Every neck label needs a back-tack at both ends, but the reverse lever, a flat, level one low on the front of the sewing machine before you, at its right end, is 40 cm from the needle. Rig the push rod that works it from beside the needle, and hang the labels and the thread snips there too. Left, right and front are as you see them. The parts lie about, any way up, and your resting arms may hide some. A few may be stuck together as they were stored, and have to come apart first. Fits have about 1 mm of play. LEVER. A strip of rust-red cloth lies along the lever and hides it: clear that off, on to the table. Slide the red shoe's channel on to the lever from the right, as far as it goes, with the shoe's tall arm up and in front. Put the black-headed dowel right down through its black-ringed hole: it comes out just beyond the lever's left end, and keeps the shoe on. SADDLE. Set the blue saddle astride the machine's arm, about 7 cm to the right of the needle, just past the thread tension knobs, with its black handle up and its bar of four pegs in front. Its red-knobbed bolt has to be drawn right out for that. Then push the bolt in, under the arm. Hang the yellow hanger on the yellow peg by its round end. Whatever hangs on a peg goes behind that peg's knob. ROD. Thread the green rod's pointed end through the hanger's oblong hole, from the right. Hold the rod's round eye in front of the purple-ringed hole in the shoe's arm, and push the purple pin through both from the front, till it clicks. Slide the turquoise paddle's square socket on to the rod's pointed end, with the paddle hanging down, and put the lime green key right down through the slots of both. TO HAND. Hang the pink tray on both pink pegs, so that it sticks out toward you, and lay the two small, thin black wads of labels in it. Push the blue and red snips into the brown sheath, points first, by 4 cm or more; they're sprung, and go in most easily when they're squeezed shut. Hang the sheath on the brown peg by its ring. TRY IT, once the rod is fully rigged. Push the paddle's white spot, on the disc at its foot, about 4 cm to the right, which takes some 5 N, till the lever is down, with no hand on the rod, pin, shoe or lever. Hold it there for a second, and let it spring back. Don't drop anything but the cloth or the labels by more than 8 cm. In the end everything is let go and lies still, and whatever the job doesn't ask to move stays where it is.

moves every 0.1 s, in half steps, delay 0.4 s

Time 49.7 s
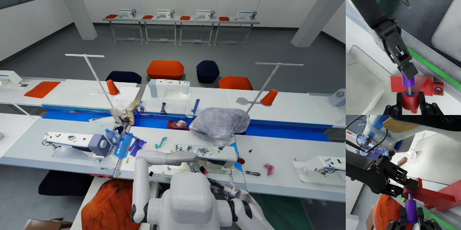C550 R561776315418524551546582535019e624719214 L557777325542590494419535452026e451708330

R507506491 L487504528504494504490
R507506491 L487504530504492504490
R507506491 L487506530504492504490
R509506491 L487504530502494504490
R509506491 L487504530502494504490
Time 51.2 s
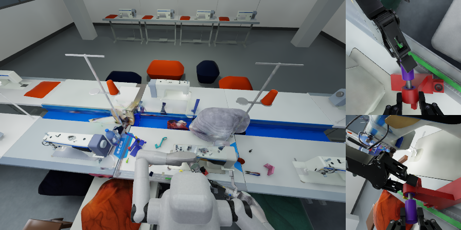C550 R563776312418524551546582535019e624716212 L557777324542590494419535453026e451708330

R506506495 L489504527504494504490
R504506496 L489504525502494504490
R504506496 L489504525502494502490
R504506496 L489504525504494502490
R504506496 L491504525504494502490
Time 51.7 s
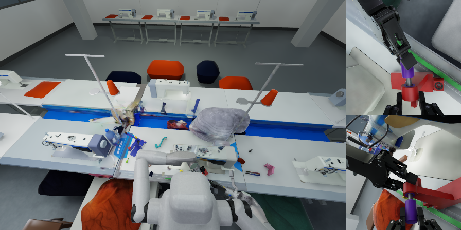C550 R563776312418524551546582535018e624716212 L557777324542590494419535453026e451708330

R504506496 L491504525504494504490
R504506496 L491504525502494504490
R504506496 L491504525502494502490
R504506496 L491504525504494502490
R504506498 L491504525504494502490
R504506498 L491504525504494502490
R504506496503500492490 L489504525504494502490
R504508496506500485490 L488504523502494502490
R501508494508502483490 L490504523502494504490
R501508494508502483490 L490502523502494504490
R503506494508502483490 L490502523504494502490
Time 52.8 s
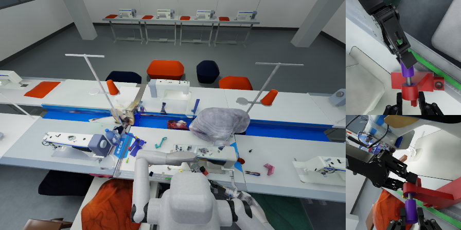C550 R563776312418525552548580536018e624715211 L557777324542590494419535453025e451708330

R504506496508500483490 L492502523504494502490
R504506496508500483490 L492502523504494502490
R504506496508502483490 L492502523502496502490
R503506494508502483490 L492502523
R503506494508502483490 L492502523504494502490
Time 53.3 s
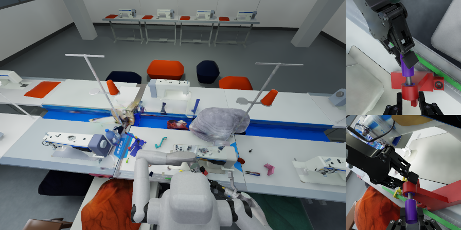C550 R563776312423532555559568543018e621713208 L557777324542591494419534452025e451708330

R504506496508502483490e476496481 L492502521504494502490
R502504496508500483490e474500479 L492500519
R502502498503502492490 L494500519
R504502498 L494500519
R502502498 L496500517
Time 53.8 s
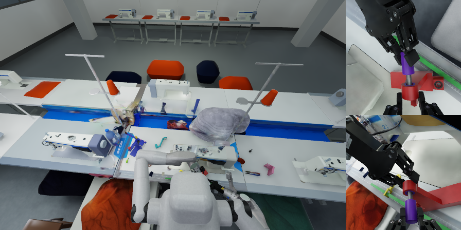C550 R563777311428537559568555548018e619711205 L556777325542591495419534452025e451708330

L497500510
L498500504
hold
hold
hold
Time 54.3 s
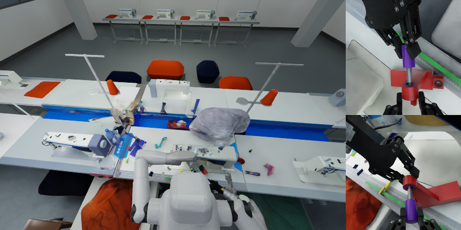C550 R563777311431540560572550549018e616711203 L556777327541591496420534451026e450708330

hold
R503502494
R507502487
R511500487
R509500493
R507500493e476506486
R507498493e472508485
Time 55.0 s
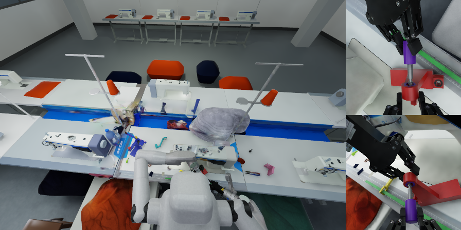C550 R563777310431540560571550549018e615710202 L555777328541591497420535451026e450708330

R510498497
R510500497
R508500495
R506498497e479510490
R504498500e479512490 L502500498500500500514
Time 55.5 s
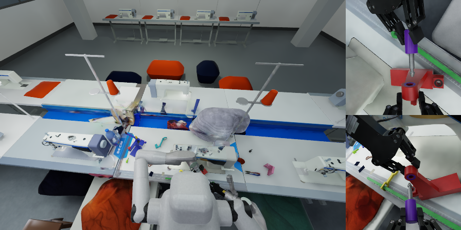C550 R565777307431540560571550549018e612710200 L555777328541591497420535451026e450708330

R505496506 L502500498500500500509
R502498504 L500500500500500500506
hold
hold
hold
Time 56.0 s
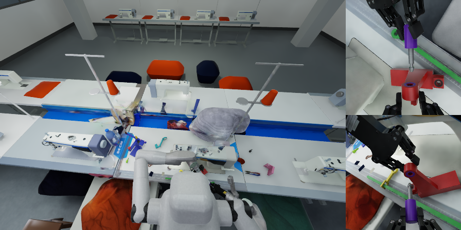C550 R566778306431540560571550549018e609710198 L555777328541591497420535451031e450708330

L502500498
L504500496
L503500494498500500500
Re483512496 L503500492
Re479514494 L503498494
L504498496
L503500494498502498500
L503500494
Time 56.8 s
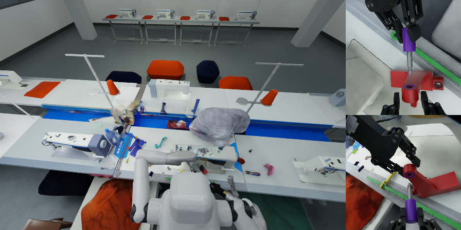C550 R566777306431540560571550549018e609711198 L556777327541591497420534450034e450708330

L504498496
Re479516494 L504498496
Re477516494 L505498493
R500498504 L505498493
L504498496500500500479
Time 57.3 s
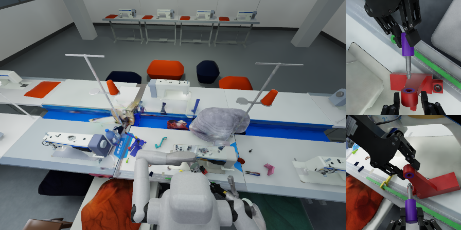C550 R566777306431540560572550549018e607712197 L556777326542591495420534451034e451708330

L502500498500500500479
L502500500500500500487
L500500500500500500488
L500500500500500500488
L500500500500500500488
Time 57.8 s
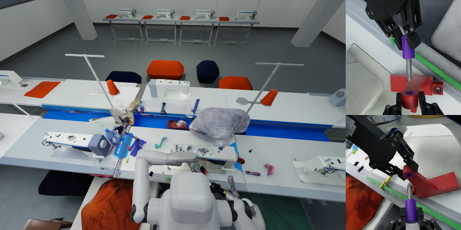C550 R566777306431540560572550549018e604714197 L557777325542591496420534451026e451708330

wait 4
R518518502501498490490e513500507
R563558509506492465490e543500524
R619592523512484442490e575500544
R651592538515480432490e589498559
R648566546517480438490e581494560
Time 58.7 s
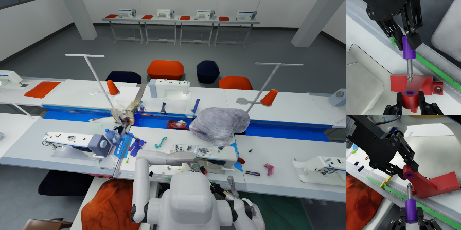C550 R566778306431541560572549549018e605714197 L557777325542591495420534451026e451708330

R601534537514484458490e555492544
R542514518506492483490e526496521
R509504505
hold
hold
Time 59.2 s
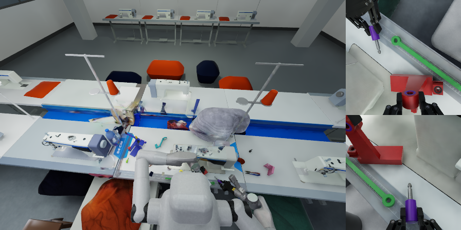C550 R596796313449563558578505563018e620713207 L557777325542591495420534451026e451708330

hold
R500502500
R500504500
R500506500
R500508500
R500508500
R500506500
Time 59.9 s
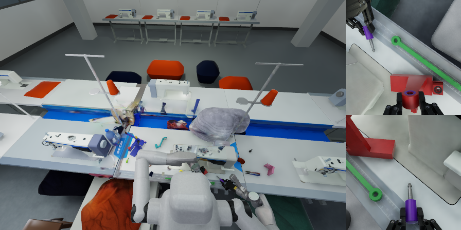C550 R599797315450564558576500565018e623713209 L557777325542591495420534451026e451708330

R500504500
R502504500
R502506500
R500508500
R500508500
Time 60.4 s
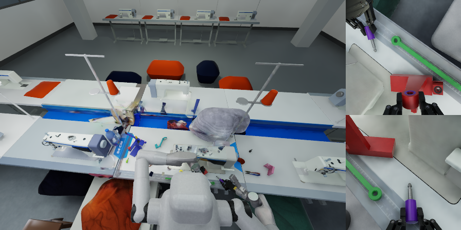C550 R599799315450564558576500565018e623714210 L557777325542591495420534451026e451708330

R500506500
R500506500
R500506500
R500500500
hold
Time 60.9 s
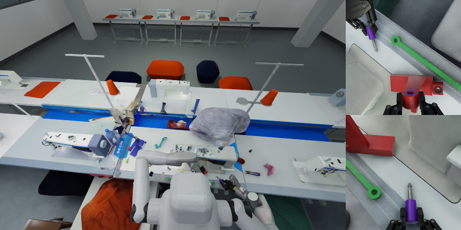C550 R599800315450564558576500565018e623714210 L557777325542591495420534451026e451708330

hold
hold
hold
R500500500500500500514
R500500500500500500514
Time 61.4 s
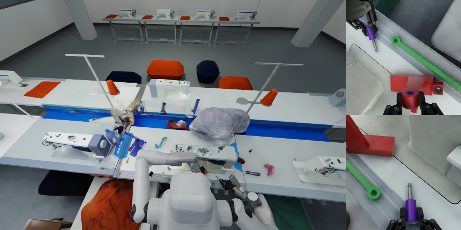C550 R599800315450564558576500565018e623715210 L557777325542591495420534451026e451708330

R500500500500500500511
hold
hold
hold
hold
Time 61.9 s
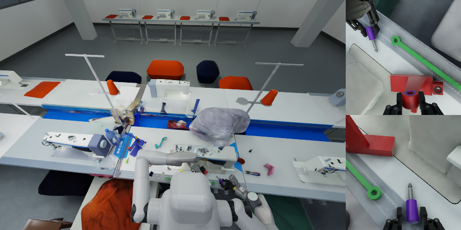C550 R599800315450564558576500565030e623714210 L557777325542591495420534451026e451708330

R520472478 L500472500
R541446453 L500446500
R534424460 L502430504
R516410476e455474455 L502432504
R503442492e456508469 L502454504
R504482502 L500476504
L498486500e498474500
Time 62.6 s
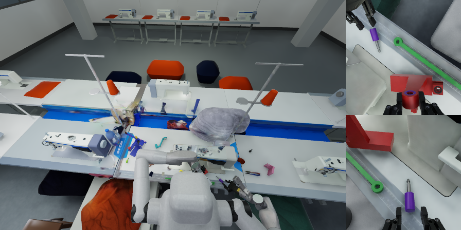C550 R605790310450564559576500565031e620710206 L557769324541591495420533450026e451705331

Re481524494 L500486502e498472500
Re477530494 L499490506
R501496506 L500492502
L500494500
L500492500
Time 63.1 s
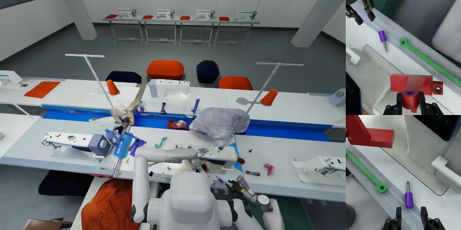C550 R605784308450565558576501565031e615708201 L557762324542591495420534450026e451700331

Re481524496 L500492500
Re479528496 L500492502e498478500
R500496504 L500492500e498476500
L498494504
L500494502
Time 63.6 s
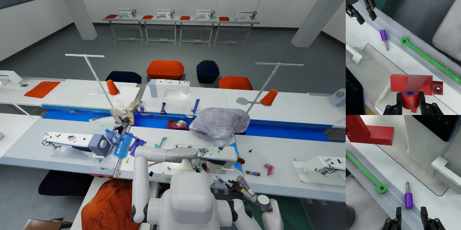C550 R605783308450564558576500565031e613711201 L557760325542591495420534451026e451698331

L500494500
Re488516499 L500494500
Re488516499 L500492500
L500492500
L500492500
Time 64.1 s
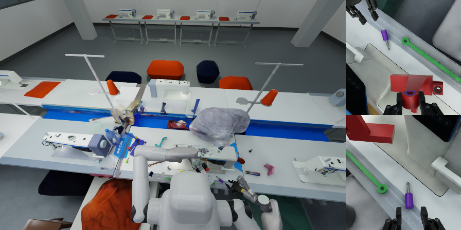C550 R605783309450564558576500565031e611714200 L557759325541591495420534450026e451695331

L500496500e498484498
Le498486498
hold
hold
hold
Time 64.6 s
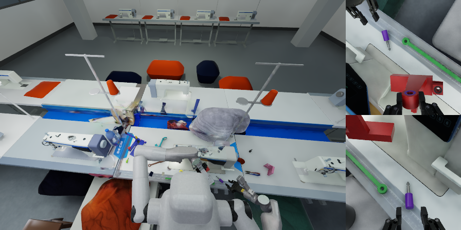C550 R605783309450564558576500565031e609716200 L557757324542591495420534450026e451694331

hold
R502504500502500498500e500500500
R508510503503500490500e500498500
R517520506506500481500e502494498
R519524510509498473500e504488498
R520524514512496466500e504484498
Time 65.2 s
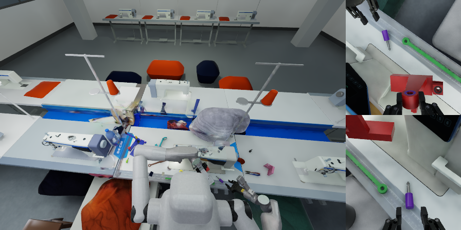C550 R605783309451564559576499565031e609716200 L557757325542591495420534450026e451692331

R516514518518494464500e506482495
R509504523524490463500e506478495
R497494525528486463500e506476495
R481482526530484465500e506476495
R465468526535480470500e506474495
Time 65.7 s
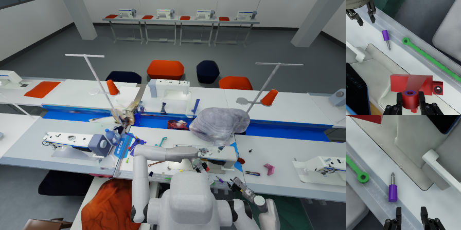C550 R612788313469568566571471564031e610713199 L557757325542591495420534451026e451692331

R446456522538476476500e506474497
R431450514536474482500e506474497
R420446507535474488500e506476497
R415444499535474492500e506476497
R416444489532476499500e504478498
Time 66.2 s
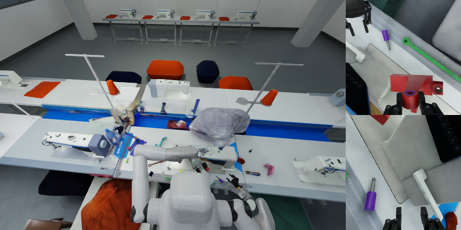C550 R609782321479555581548434558031e611708198 L557757325542591495420534451026e451692331

R422450484525478503500e504480498
R436460483519482504500e504484500
R450468483514486502500e504488500
R468482487508492503500e502492500
R487494493e502498500
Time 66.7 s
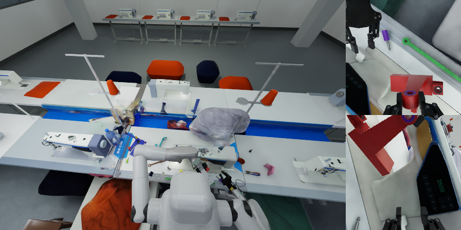C550 R590766322464529589530414540031e612703198 L557757325542591495420534451026e451692331

R496502496
R498502498
hold
hold
hold
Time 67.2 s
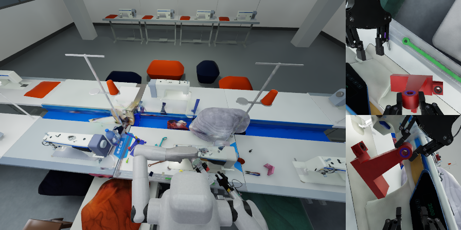C550 R581760319456520588528410534031e612702198 L557757325542591495420534451026e451692331

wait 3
R502506502502500498500e502506502
R507522507507502493500e507524507
R510540517515504488500e510546515
R504554522520502484500e515564525
R490558521526498479500e518572534
R472554519530492479500e518574540
R457548513532486480500e517572544
R451538507530482481500e515562545
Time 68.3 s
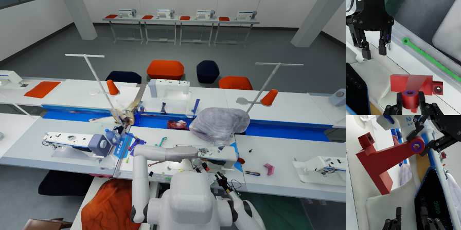C550 R582767321458516589523406527031e613707200 L557757325542591495420534451026e451692331

R454528503524482483500e512548539
R470516501517488490500e507530525
R490506503508496497500e503514512
hold
hold
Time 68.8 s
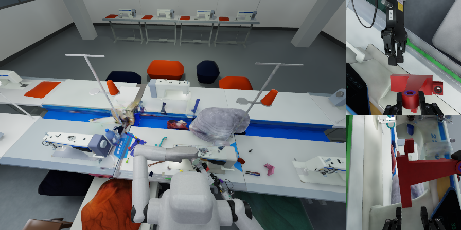C550 R573779322450501587503400503031e617722209 L557757325542591495420534451026e451692331

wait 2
R495500511500500500507
R488500517500500500507
R486498522
R488496519
R490496519
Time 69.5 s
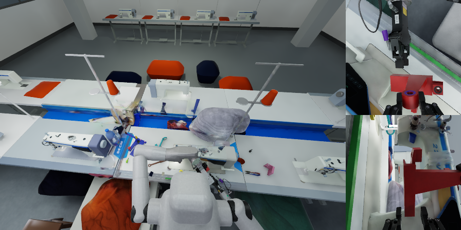C550 R570780323447498585500400498032e618726212 L557757325542591495420534451026e451692331

R490496517
R493496511
R493496509
R493498511
R491496513
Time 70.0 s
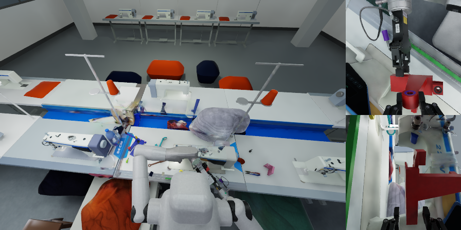C550 R567781327447498585500400498037e617729214 L557757325542591495420534451026e451692331

R493496511
R493496511
R495498509
R495498509
R497498506
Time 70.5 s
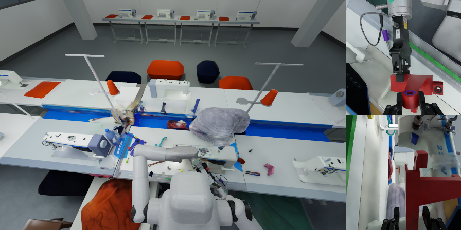C550 R566780330447498585500400498037e617731215 L557757325542591495420534451026e451692331

R496498504
R496498504
R495498507
R495498507
R497498506
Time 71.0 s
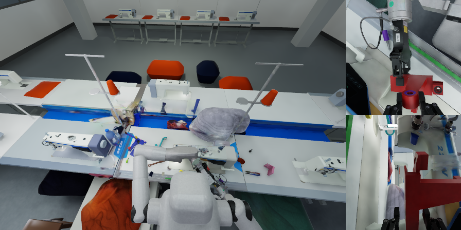C550 R565780331447498585500400498037e616732216 L557757325542591495420534451026e451692331

R497498506
R497498506
R495498507
R495498507
R497498506
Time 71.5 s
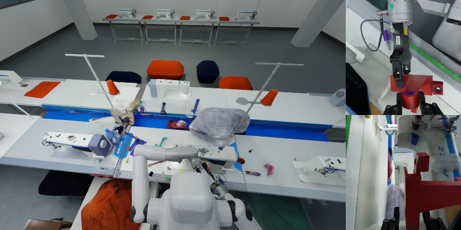C550 R564780333447498585500400498037e616733216 L557757325542591495420534451026e451692331

R497498506
R496498504500500500471
R498500502500500500471
R500498500500500500482
R500498500500500500490
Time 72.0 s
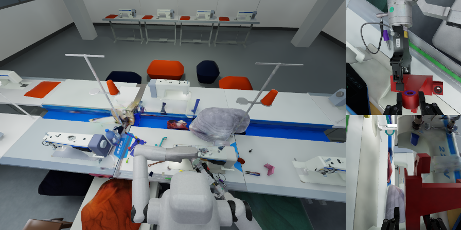C550 R563780334447498585500400498037e616734217 L557757325542591495420534451026e451692331

R500498500500500500490
R500498500500500500490
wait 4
L500500502500500500518
L500500502500500500518
L500500500498500500514
hold
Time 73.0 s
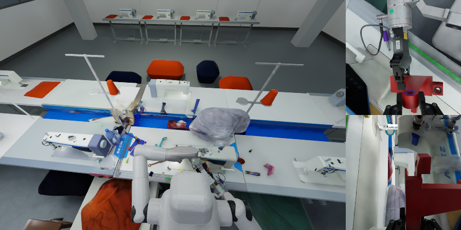C550 R563780334447498585500400498019e616734217 L557757324542591495420534451026e451692331

hold
hold
hold
L484464498
L468428499
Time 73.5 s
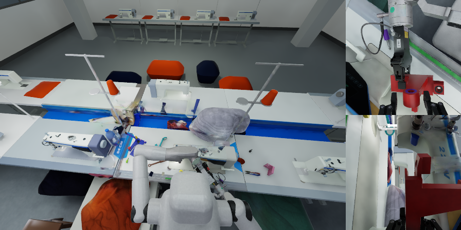C550 R563780334447498585500400498019e616734217 L557757325541591495420534450042e450691331

L479444506
L495480507
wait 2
R515502490500504500490e497492490
R556504464498514502490e492472467
R599508431498522504490e486446443
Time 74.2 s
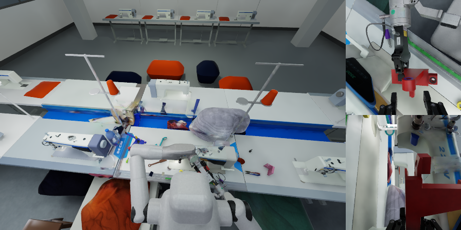C550 R563780334447498585500400498019e615733215 L553748325542591495420534450042e447688330

R623510406496526500490e483430435
R614506403494524497490e484426441
R577502427496516496490e488446461
R532506464496506498490e492476483
R507504489
hold
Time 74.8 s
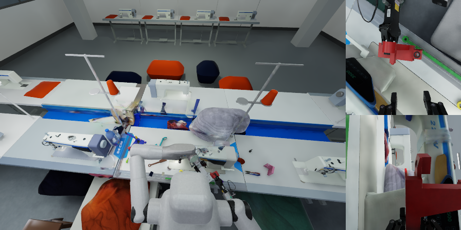C550 R583778321460496592501400496019e613725207 L553748325542591495420534450042e447688330

hold
hold
hold
R533510510498508498490e496508502
R624526531496526496490e495522507
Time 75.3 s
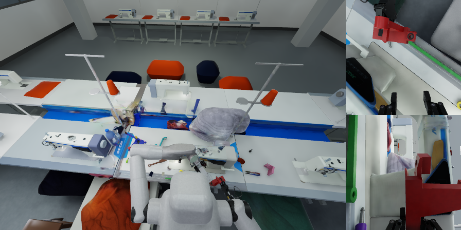C550 R590779314464498593500400498019e612720203 L553748325542591495420534450042e447688330

R724530542493546495490e492540515
R777514532498558496490e490546519
R761492510504558500490e490544521
R677488497504540502490e494532515
R574492496502516502490e497514508
R516498500
hold
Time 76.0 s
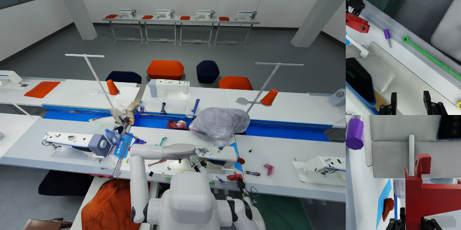C550 R635783321497502600499400502019e610725205 L553748325542591495420534450042e447688330

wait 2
R501500526e520502514
R500502572e555498542
R493500585e566496551
R490498551e538498532
R494500515
